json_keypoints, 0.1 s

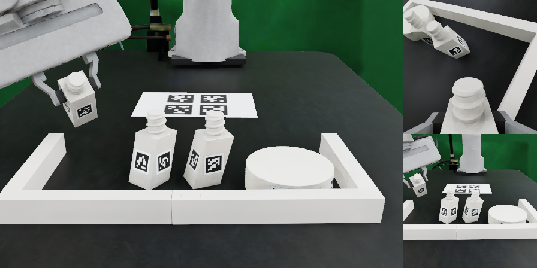R 497 -203 88, 18 37 -91, 48 -84 -24, 34. Camera 1058 -64 261, -92 4 -39, 5 100 0
{"arm": {"points": [475.9, -246.5, 197.9, 484.3, -179.8, 94.9, 510.5, -225.4, 81.8]}}

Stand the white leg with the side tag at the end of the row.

{"arm": {"points": [479.5, -250.3, 191.9, 501.6, -179.1, 95.4, 526.1, -214.0, 85.2]}}
